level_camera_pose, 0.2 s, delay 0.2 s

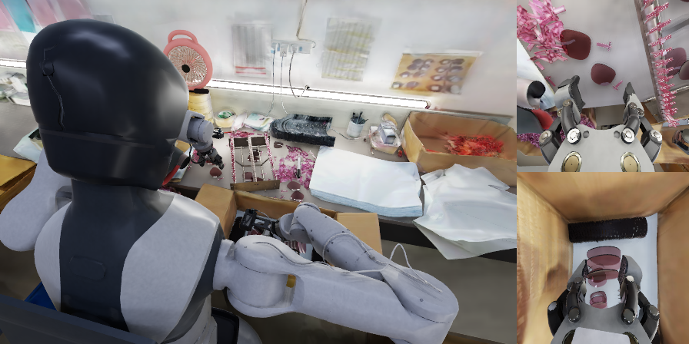R -9 780 428, -61 76 21, 31 -2 95, 57. L -196 729 757, 8 96 26, 94 1 -35, 73. Camera 935, 0 71 70, 100 0 0
R498695357439576521531498595057 L451682439508596526594501465073

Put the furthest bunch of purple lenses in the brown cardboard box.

R497708351438577517527501596017 L451682439508596527594501465074
